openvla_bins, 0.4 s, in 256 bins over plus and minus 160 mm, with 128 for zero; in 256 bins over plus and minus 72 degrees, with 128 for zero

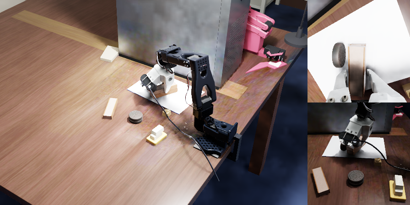R 32 -50 1368, 2 67 74, 44 66 -61, 33. Camera 833, 0 -79 -62

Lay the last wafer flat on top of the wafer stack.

125 117 116 127 127 127 74
